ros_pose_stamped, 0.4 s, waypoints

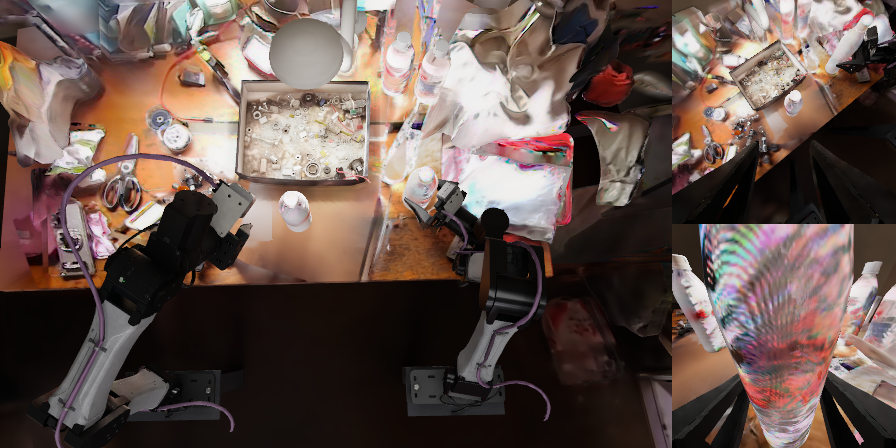R 418 -241 104, 66 75 -8, 75 -66 4, 62. L 298 117 361, 51 -33 -79, -61 -79 -6, 51. Camera 83 -57 1254, 22 0 -97, -2 -100 0
right_pose: {position: {x: 0.4181, y: -0.2407, z: 0.1036}, orientation: {x: -0.663, y: -0.317, z: -0.624, w: 0.266}}
right_gripper: {position: 0.0622}
left_pose: {position: {x: 0.2979, y: 0.1166, z: 0.3607}, orientation: {x: 0.893, y: -0.314, z: 0.313, w: 0.077}}
left_gripper: {position: 0.0510}

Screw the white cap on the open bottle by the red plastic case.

right_pose: {position: {x: 0.4112, y: -0.2379, z: 0.0773}, orientation: {x: -0.684, y: -0.308, z: -0.596, w: 0.288}}
right_gripper: {position: 0.0224}
left_pose: {position: {x: 0.3000, y: 0.1155, z: 0.3562}, orientation: {x: 0.896, y: -0.311, z: 0.309, w: 0.078}}
left_gripper: {position: 0.0520}
